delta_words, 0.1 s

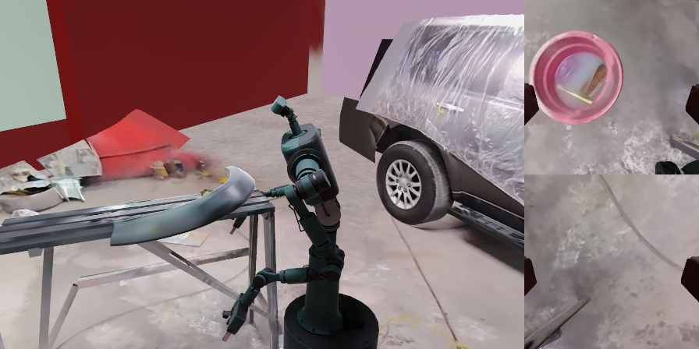R -175 1137 2152, -51 86 6, 13 1 99, 86. L -145 1171 1320, -48 88 2, 8 2 100, 86. Base. Head -4 55. Camera 1706, 0 34 94, 100 0 0

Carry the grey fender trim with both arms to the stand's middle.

L tipaway 0 B507508492
